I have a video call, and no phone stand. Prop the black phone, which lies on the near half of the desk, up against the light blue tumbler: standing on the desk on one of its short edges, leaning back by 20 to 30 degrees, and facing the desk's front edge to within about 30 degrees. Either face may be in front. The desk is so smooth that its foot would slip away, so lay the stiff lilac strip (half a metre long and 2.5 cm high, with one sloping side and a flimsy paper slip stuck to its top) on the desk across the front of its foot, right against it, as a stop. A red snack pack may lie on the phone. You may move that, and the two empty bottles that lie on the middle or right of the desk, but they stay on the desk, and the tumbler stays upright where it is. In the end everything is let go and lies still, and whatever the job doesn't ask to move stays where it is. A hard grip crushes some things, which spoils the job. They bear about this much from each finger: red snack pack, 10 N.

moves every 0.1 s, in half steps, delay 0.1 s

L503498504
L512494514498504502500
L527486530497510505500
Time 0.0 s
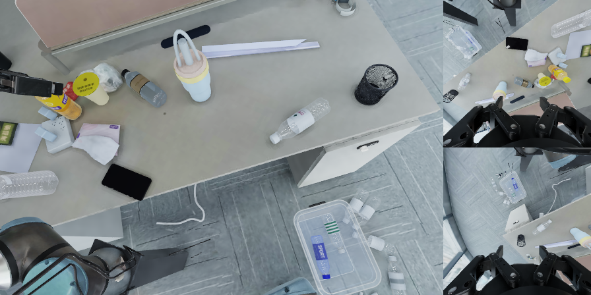C568 R576589273515587547404502527087 L401594323511589545404498528087

L544476552495516509500
L565470573494522511500
L585468599492530515500
L607470622490536518500
L627478645489542520500
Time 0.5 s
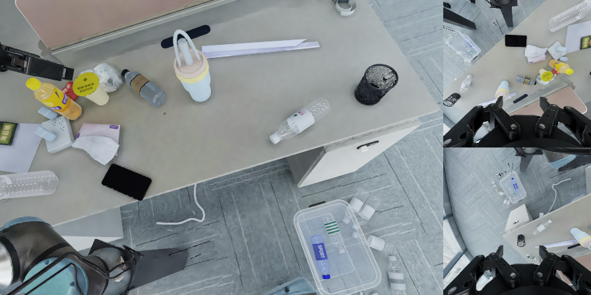C568 R576589273515587547404502527087 L408591332511590541407495536087

L646492666487548522500
L665510684485552522500
L681534698485556524500
L642534655489544518500
L651556662489546518500
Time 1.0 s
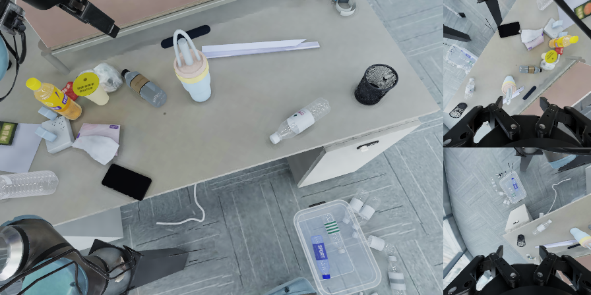C568 R576589273515587547404502527087 L430590356509594532420488558087

L660582668487548518500
L679614684485554518500
L643600647486544516500
L652626649486548516500
L656654649484550516500
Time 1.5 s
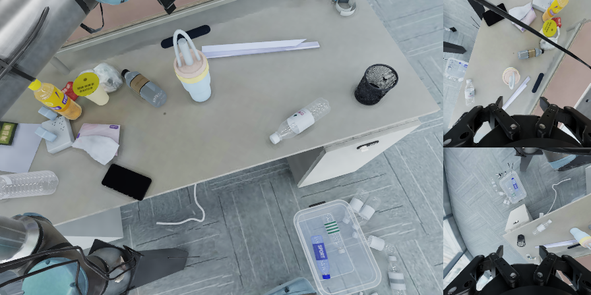C568 R576589273515587547404502527087 L454602381507597524438486577087

L623628617488540512500
L631658622486544512500
L635684619486546512500
L607652593489536510500
L611678593487540510500
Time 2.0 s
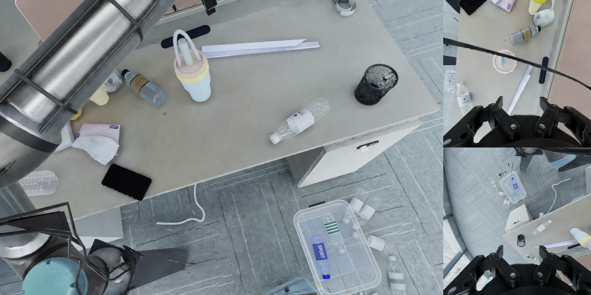C568 R576589273515587547404502527087 L474624401505599515458488590087

L610698587485542508500
L612722585485546508500
L586680564487536506500
L579684555487536506500
L571680544489534506500
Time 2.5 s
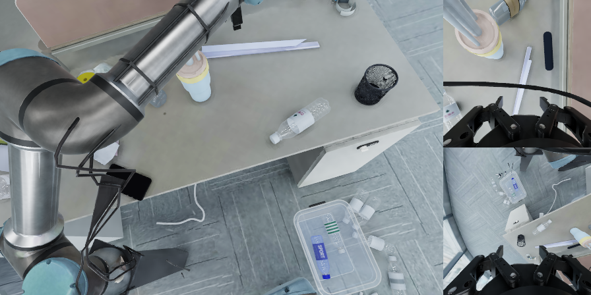C568 R576589273515587547404502527087 L491655414502600507481494598087

L566682537489532506500
L557672530491530505500
L546648522490526503500
L533612515492520503500
L522572509496512503500
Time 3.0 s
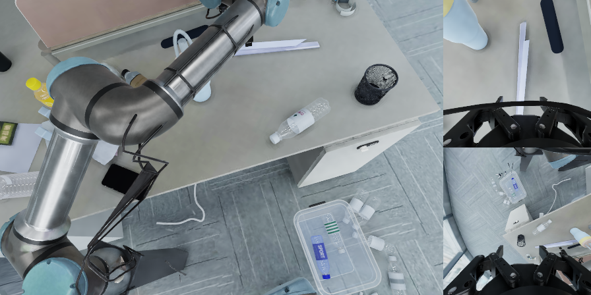C568 R576589273515587547404502527087 L499677419500600501495499600087

L513542504498508500500
L507522503
L504512501
L502506502
L502504500
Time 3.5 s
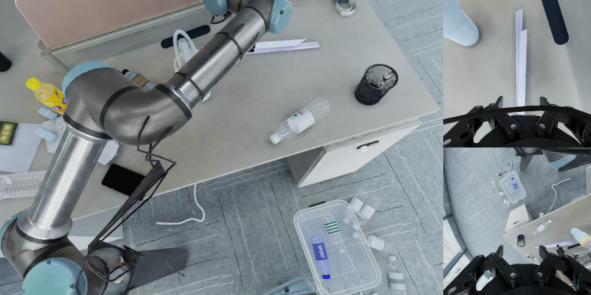C568 R576589273515587547404502527087 L501684420500600500499500600087

hold
hold
hold
hold
hold
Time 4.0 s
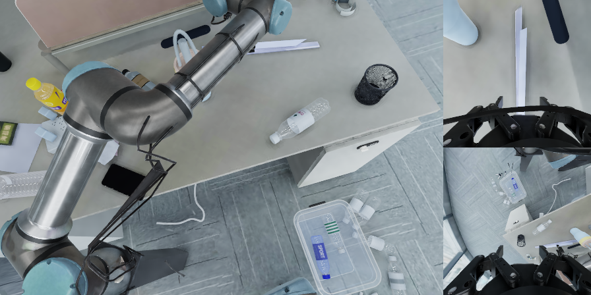C568 R576589273515587547404502527087 L501685419500600500500500600087

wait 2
L498506498
L495514495
L495522493
L495524493500498500500
L497526494
L499528496
L500530498
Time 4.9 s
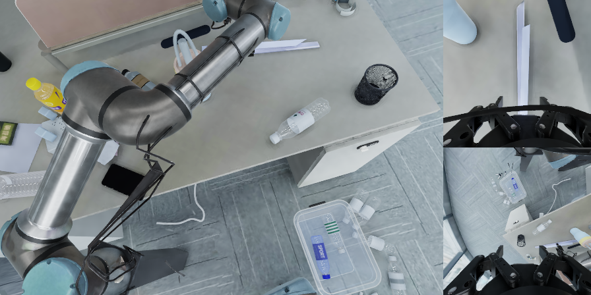C568 R576589273515587547404502527087 L500689418500600500499500600087

L500528500
L500524500
L500524500
L500524500
L500520500500500500460
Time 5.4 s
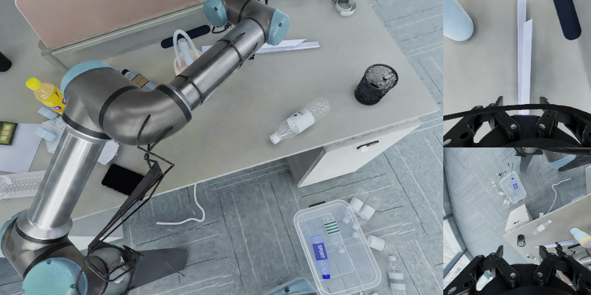C568 R576589273515587547404502527087 L500693418500600500499500600087

L500514500500500500460
L500508500500500500460
L500506500
L500504500500500500460
L500502500500500500460
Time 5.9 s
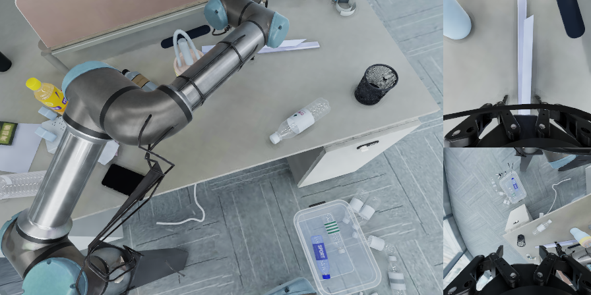C568 R576589273515587547404502527087 L500695418500600500499500600057

L500502500500500500460
L500500500500500500460
L500500500500500500460
L500498500500500500467
L500498500500500500481
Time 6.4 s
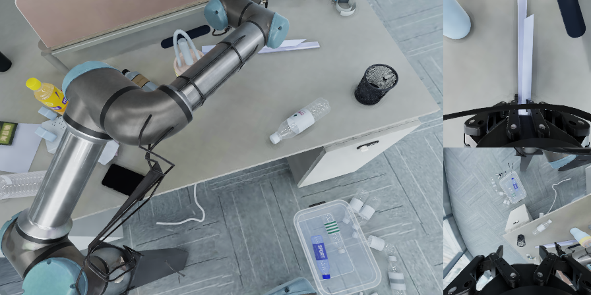C568 R576589273515587547404502527087 L500695418500600500499500600014

L500500500500500500486
L500500500500500500486
L500500500500500500486
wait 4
L500490500
L500482500
L500472500
L500462500
L500454502
